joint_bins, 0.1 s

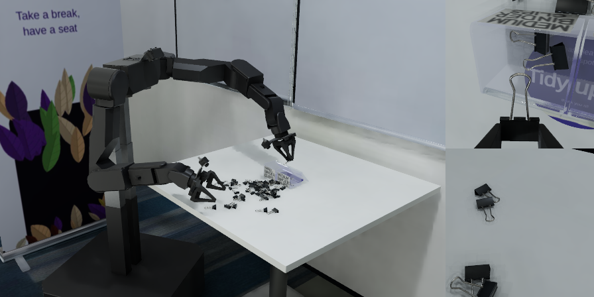R joints 4 5 -1 -105 -5 0 32, 447 -230 69, 94 0 -34, 0 -100 0, 99. L joints 84 -16 -104 54 9 -51 -12, 629 116 106, 40 -10 -91, -75 53 -39, 23. Camera 987 -1670 802, -32 88 -34, 94 34 0

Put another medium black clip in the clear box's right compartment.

128 128 128 128 128 128 128 253 128 128 128 128 128 128 128 49
